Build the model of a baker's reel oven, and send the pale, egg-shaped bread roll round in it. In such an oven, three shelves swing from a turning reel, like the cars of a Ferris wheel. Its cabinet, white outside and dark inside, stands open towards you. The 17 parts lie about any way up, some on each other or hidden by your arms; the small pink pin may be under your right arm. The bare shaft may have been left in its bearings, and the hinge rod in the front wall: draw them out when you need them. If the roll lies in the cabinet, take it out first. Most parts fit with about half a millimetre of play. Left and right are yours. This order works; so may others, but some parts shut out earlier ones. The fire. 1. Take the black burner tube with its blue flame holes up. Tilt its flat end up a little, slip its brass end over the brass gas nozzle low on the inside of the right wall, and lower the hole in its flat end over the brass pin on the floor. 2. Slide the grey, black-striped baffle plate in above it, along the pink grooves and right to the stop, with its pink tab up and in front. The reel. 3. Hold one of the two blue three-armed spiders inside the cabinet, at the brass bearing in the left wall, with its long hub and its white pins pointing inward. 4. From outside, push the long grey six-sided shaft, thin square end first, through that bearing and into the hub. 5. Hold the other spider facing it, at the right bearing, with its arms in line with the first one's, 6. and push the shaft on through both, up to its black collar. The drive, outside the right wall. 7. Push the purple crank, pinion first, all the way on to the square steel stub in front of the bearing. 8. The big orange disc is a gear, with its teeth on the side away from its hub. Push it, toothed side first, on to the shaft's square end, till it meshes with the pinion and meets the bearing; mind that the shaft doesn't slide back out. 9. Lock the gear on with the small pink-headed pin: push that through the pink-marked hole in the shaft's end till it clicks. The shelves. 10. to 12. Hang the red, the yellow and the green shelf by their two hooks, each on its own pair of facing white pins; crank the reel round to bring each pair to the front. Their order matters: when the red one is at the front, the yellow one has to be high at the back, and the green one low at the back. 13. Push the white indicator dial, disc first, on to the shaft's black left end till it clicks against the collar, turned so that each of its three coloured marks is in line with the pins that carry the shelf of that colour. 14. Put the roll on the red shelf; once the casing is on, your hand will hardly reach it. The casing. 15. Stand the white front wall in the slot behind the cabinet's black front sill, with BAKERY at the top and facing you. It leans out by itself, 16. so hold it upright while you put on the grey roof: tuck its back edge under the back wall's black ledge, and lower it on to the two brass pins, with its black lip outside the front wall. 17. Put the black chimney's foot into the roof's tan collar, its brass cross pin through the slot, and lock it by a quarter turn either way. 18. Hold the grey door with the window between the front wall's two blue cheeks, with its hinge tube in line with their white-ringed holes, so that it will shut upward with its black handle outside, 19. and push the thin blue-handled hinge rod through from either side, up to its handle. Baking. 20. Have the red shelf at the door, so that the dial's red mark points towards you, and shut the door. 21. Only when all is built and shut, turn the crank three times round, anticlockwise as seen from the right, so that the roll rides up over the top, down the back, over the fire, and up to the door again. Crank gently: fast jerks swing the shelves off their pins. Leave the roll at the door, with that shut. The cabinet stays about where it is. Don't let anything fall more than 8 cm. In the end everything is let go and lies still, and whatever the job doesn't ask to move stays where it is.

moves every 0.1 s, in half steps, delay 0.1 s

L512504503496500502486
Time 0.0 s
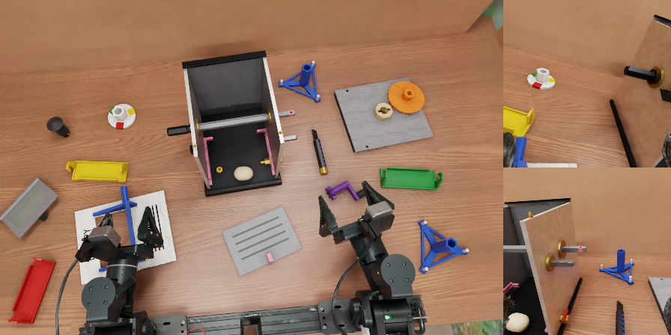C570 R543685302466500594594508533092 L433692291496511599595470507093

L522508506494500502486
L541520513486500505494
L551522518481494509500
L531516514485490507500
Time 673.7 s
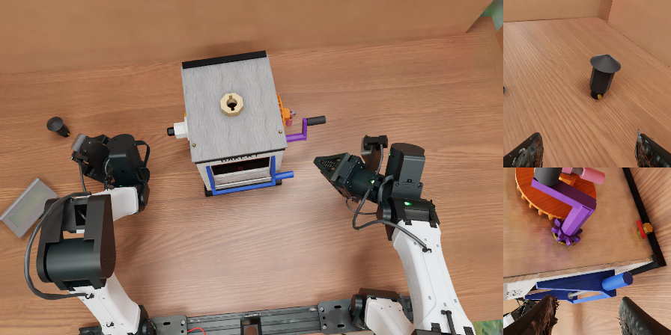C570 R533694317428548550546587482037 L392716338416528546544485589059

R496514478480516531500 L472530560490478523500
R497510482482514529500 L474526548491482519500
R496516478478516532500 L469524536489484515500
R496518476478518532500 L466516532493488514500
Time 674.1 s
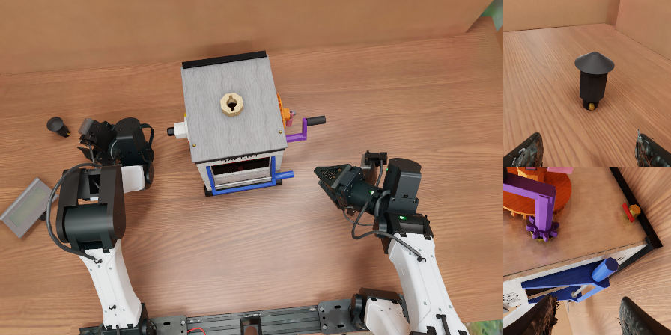C570 R533700313428545552533589468037 L387723348409522536536494593059

R495508480482512527500 L474506524497492510500
R489506487482510525500 L483504515496496506500
R484504495488510523500 L491498511
R484506495488508521500 L493494514
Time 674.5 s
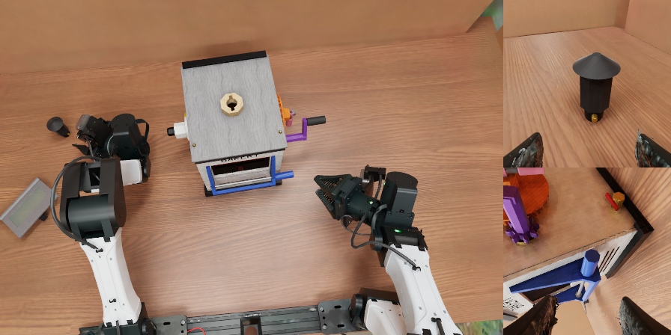C570 R533705309427542554519588457037 L381725351407519532532498595059

R480506499489506517500 L497496512
R479500507493502512500 L503498510
R481502509493502510500 L505498510
R483504509493502508500 L507496511
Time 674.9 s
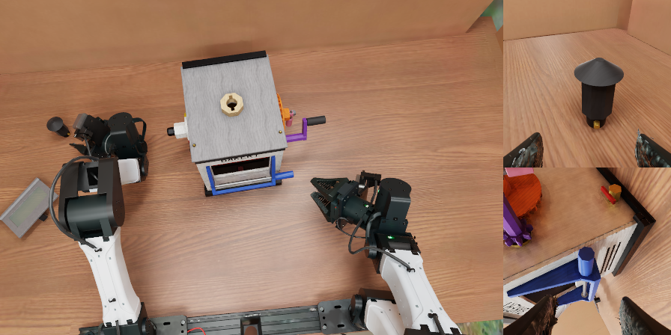C570 R531707309426539555511587452037 L380725351407518531531498595059

R487502509498502506500 L507496511
R487500511 L507496511
R485500513 L507496511
R485498513 L507498511
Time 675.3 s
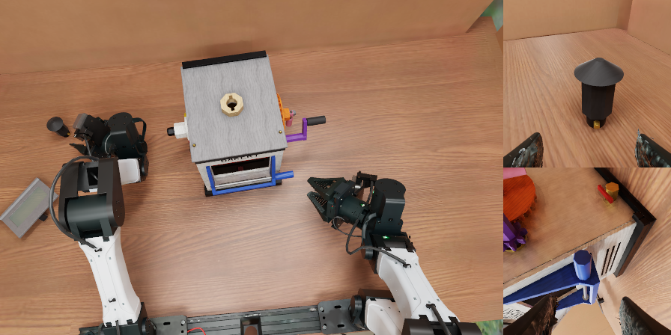C570 R529708310426538555508586450037 L380725351407518531531499595059

R489496509 L507498511
R493494508 L507498509
R493492508 L508500507
R493490508 L508500507
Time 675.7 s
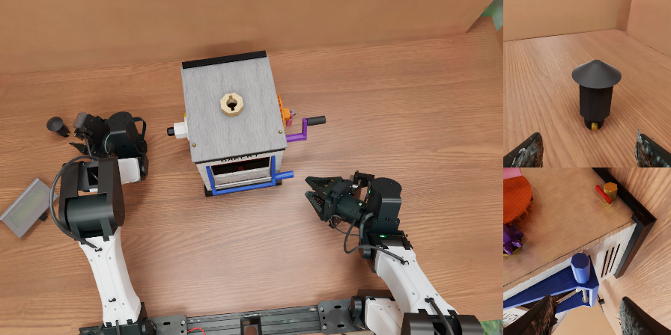C570 R528709310426539555507586449037 L380725351407518531531498595059

R494490506 L508500507
R494490506 L508500507
R494490506 L508500507
R494490506 L508500507
R494490506 L506500504
R494490506 L504500504
R496490506
R498492506
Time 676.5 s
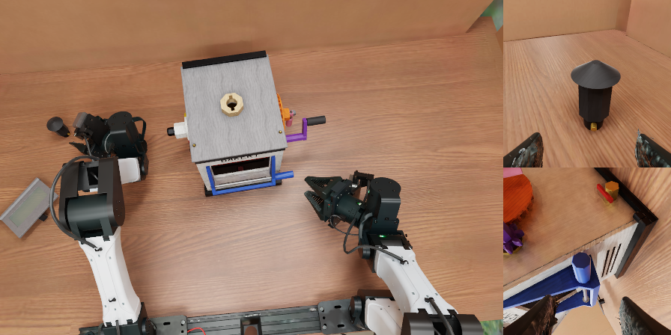C570 R528709310426539555508586450037 L380725352407518531531498595059

R498492506
R498492506
R498492506
R500492506
R500492506
R500492506
R500492506
R500492506
R500492506
R500492506
R500492504
R500492504
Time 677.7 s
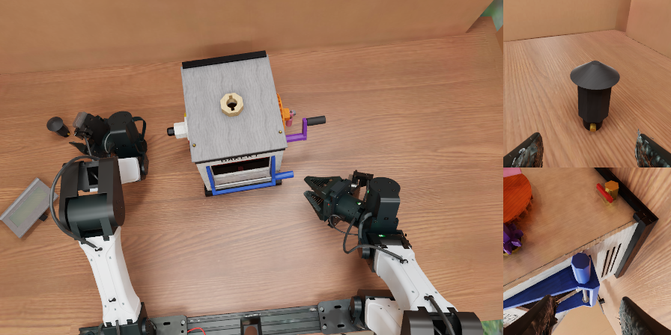C570 R527709310426539555508586449037 L380725352407518531531498595059

R500492504
R500492504 L496502502
R500492504 L492502503
R500492504 L479504509
R500492504 L465504511
R498492504 L455506517
R498494502 L443508514
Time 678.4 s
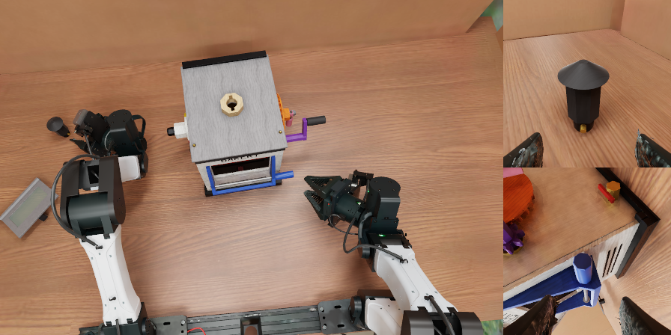C570 R527709311426538555508586450037 L379725355407518533533498594059

R500496502 L453506507
L462506505
L468504506
L469504506
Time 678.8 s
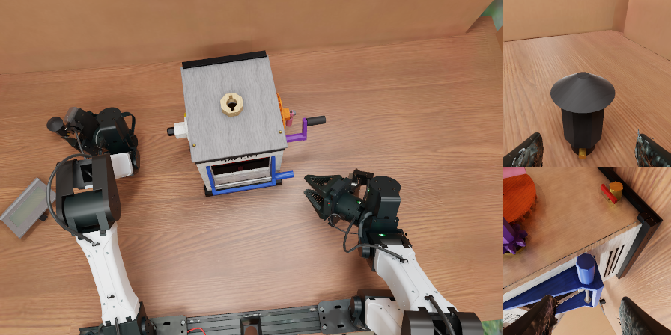C570 R527709311426538555508586450037 L373727357407518532532498595059

L468504502
L470506500
L470506500
L470506500
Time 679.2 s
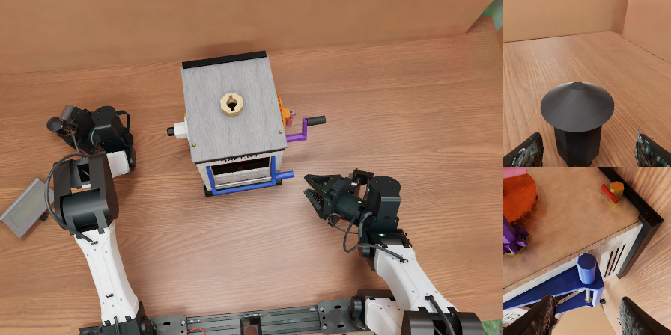C570 R527708311426538555508586450037 L369727358407518533533497595059

L470504500
L474504498
L478504496
L482506495
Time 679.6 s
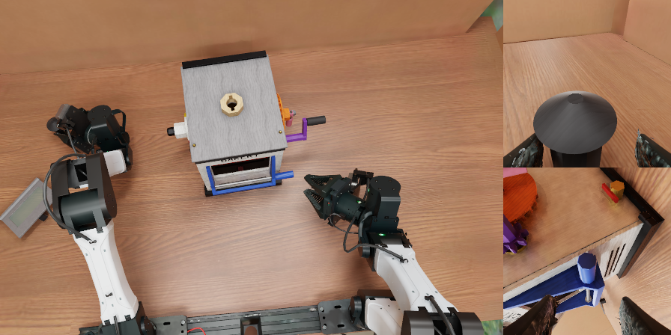C570 R527708311425538555508587450037 L367727359407517533533497594059

L484506493
L486506493
L486504493
L486504493
L486504493
L487504491
L487504491
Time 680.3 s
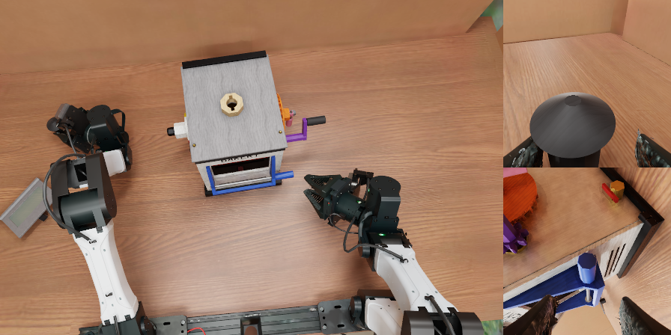C570 R527708311425538555508587450037 L366727360407517533533497594059

L488504493
L490504493
L492504495
L492504495
L492504495
L492504493
L492502495
L492502495
L492502495
L494502496
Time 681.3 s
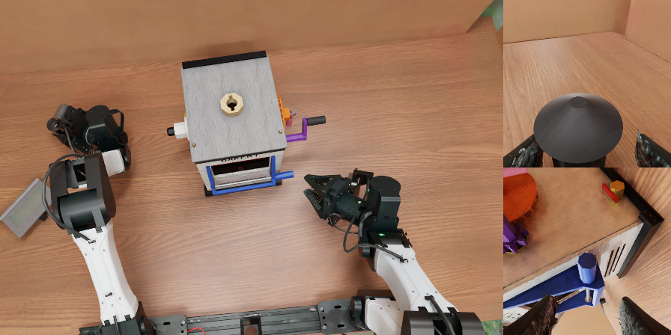C570 R527708311425538555508587451037 L366728359407518532532497595059

L494502496
L494502496
L496502498
L496502498
L498502498
L496502498
L496502498
L498502498498500500460
L498502498498500500460
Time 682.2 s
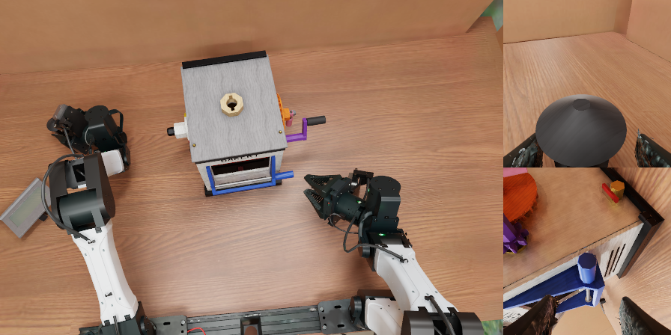C570 R527708311425538555508587451037 L365728359407518532532497595048

L498502498498500500463
L498502498498500500471
L498502498500500500471
L498502498500500500471
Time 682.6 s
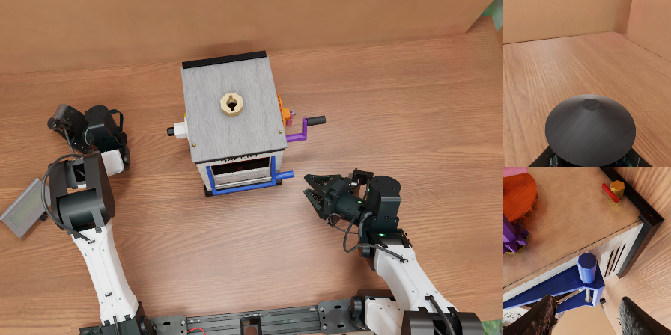C570 R527708311425538555508587451037 L365728359407518532532498595030

hold
L498502498
L498502498
hold
L498502498
L498502498
hold
L498502496
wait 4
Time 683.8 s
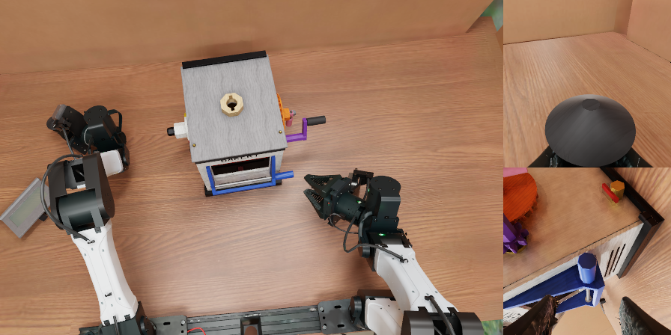C570 R527708311425538555508587451037 L365728359407518532532498595030

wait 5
L502496498
L502490498
L506470500
L510452501498502500490
L526422506498504500490
L539392511502508502490
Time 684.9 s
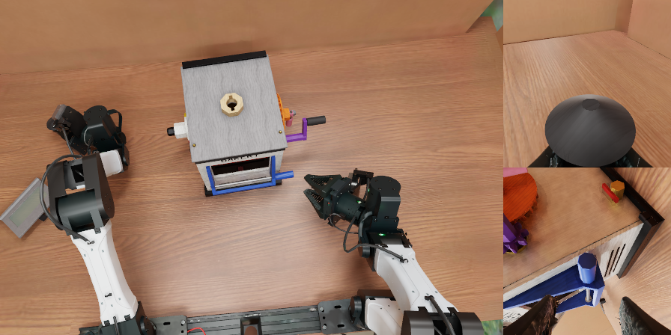C570 R527708311425538555508587451037 L365728358407520532532500595030

L561358520510512503490
L554370524514510503490
L566362525514512505490
L573366513510514503490
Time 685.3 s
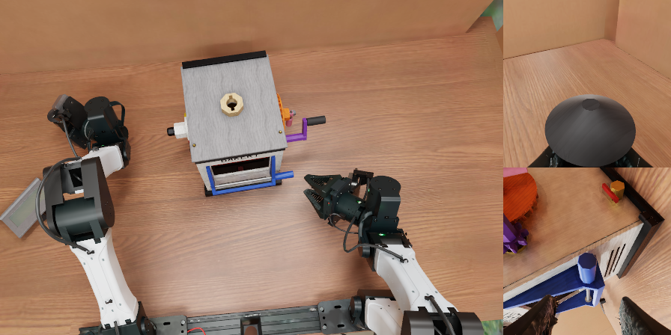C570 R527708311425538555508587451037 L371716359409520536537502593030

L588356506508516503490
L568374507512512503490
L568368501514512503490
L573374487508512503490
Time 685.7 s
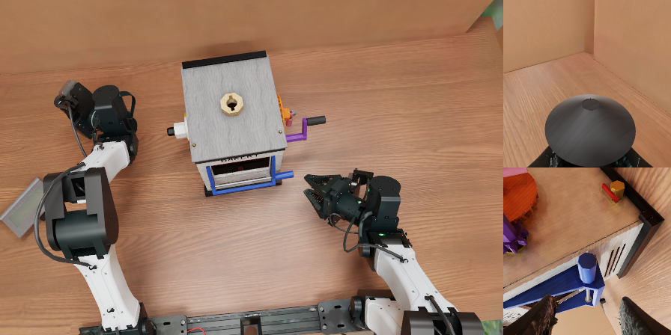C570 R527708311425538555508587451037 L383702361412520543544501590030

L588362476508516505490
L569378485512512503490
L570376477512512503490
L571382463508512503490
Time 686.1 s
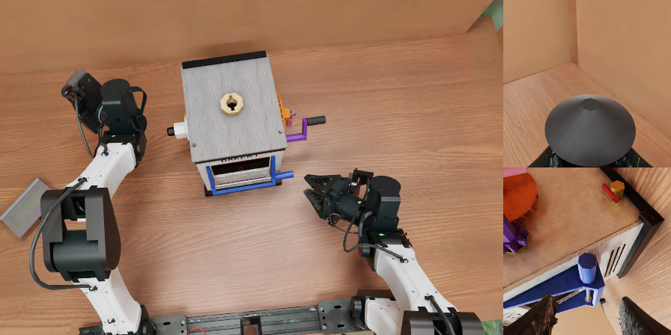C570 R527708311425538555508587451037 L394688360416519551552502585030

L586370452508516503490
L594356445512518503490
L593358439514518503490
L586384448510518503490
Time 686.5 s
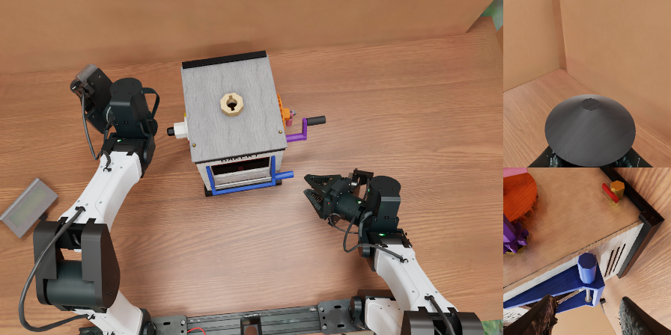C570 R527708311425538555508587451037 L408674354422519559561502579030

L581410462508518501490
L570432471506516500490
L573442483506518500490
L581440490508522499490
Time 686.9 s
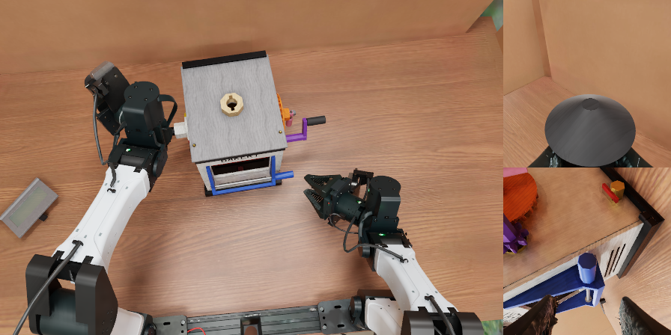C570 R527708311425538555508587451037 L421664350429518568569502572030

L587438494508524499490
L592432497510526497490
L592424499512528495490
L594416501515528493490
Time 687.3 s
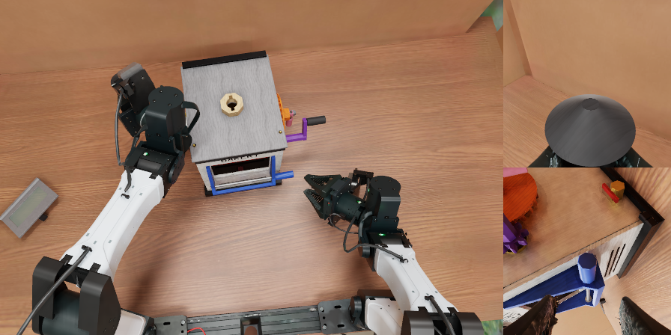C570 R527708311425538555508587451037 L435664350437520575577505563030

L568418499515520493490
L570420497515520493490
L577424494515522493490
L593424493513528493490
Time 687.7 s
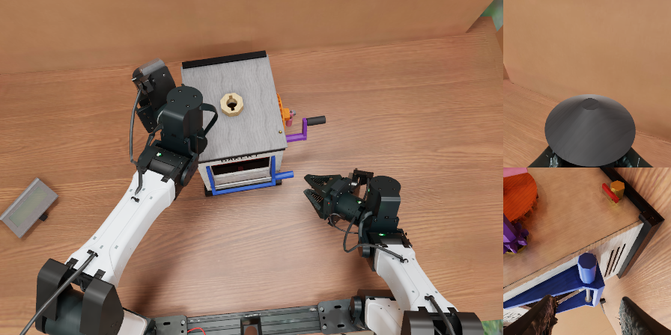C570 R527708311425538555508587451037 L446661351446520582584504554030

L571430493512522495490
L569430491513522493490
L575430487511522493490
L593426485511528493490
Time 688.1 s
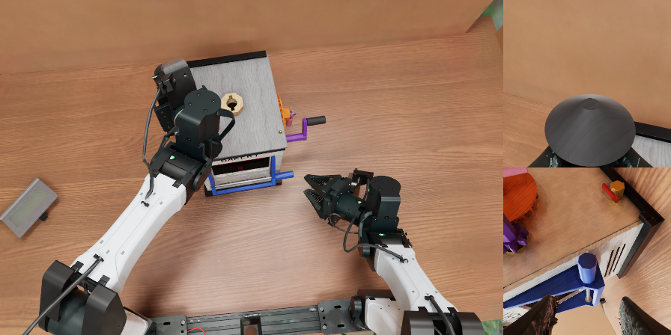C570 R527708311425538555508587451037 L458658351456520587589504545030

L573432487513522493490
L571438485511522493490
L576438481509522493490
L590434478509526493490
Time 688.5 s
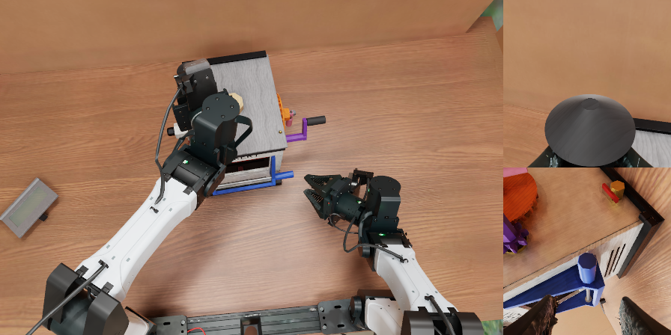C570 R527708311425538555508587451037 L469656349466520592594503534030

L567440483509520493490
L557454484509518493490
L553462486506516494490
L555464484506516494490
